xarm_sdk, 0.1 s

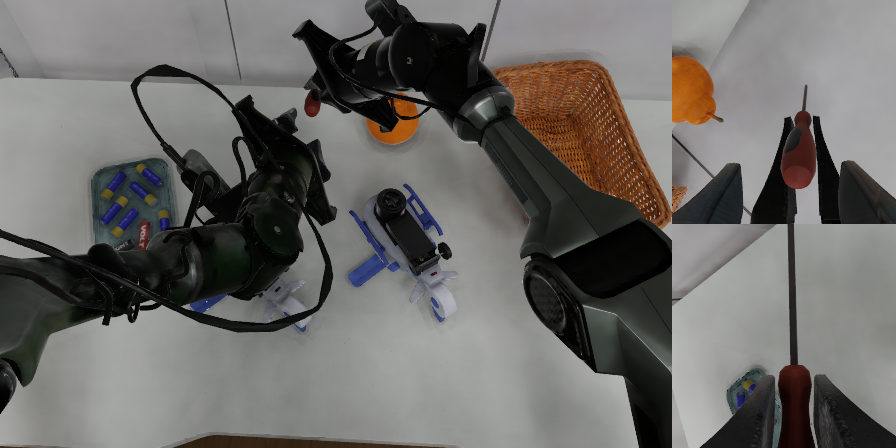R 527 60 189, 42 57 -71, -26 -67 -69, 14. L 434 76 212, 91 -6 -42, 37 58 72, 41. Camera 16 0 761, 48 4 -88, 7 -100 0
right.set_servo_cartesian([526.8, 60.4, 189.4, -135.7, -7.6, -28.3])
right.set_gripper_position(118)
left.set_servo_cartesian([434.0, 75.5, 211.8, 120.1, 33.6, 103.8])
left.set_gripper_position(351)

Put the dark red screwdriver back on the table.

right.set_servo_cartesian([526.6, 63.1, 183.8, -136.0, -9.8, -25.6])
right.set_gripper_position(0)
left.set_servo_cartesian([413.0, 103.6, 199.0, 125.5, 24.9, 90.3])
left.set_gripper_position(355)
